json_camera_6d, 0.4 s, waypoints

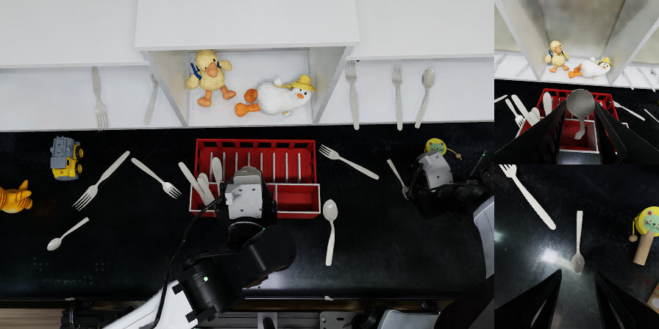R 399 65 800, -11 -4 99, 92 -37 9, 43. L 5 23 632, 6 -80 60, 99 -1 -11, 36. Camera 848, -2 -27 -96
{"right": {"position": [0.399, 0.065, 0.800], "rotation": [-0.368, -0.926, -0.077, 0.923, -0.374, 0.087], "gripper": 0.043}, "left": {"position": [0.005, 0.023, 0.632], "rotation": [-0.095, -0.606, -0.790, 0.994, -0.013, -0.110], "gripper": 0.036}}

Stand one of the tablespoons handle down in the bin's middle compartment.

{"right": {"position": [0.399, 0.065, 0.800], "rotation": [-0.368, -0.927, -0.077, 0.923, -0.374, 0.088], "gripper": 0.043}, "left": {"position": [0.001, 0.048, 0.707], "rotation": [-0.022, -0.620, -0.784, 1.000, -0.008, -0.021], "gripper": 0.032}}
